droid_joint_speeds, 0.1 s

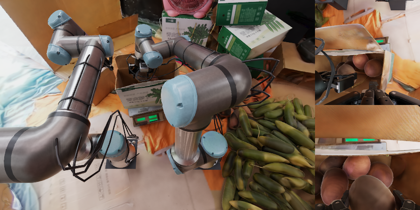R joints 112 -80 108 -119 -81 12, 421 130 337, -3 15 -99, -18 97 16, 75. L joints 92 -107 115 -102 -112 -9, 378 268 465, 6 -37 -93, -17 91 -38, 0. Camera -198 5 1128, 47 3 -88, 1 -100 -2

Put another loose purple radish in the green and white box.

[0.00, 0.01, 0.01, -0.03, 0.00, 0.00, 0.60, 0.00, 0.00, 0.00, 0.00, 0.00, 0.00, 1.00]
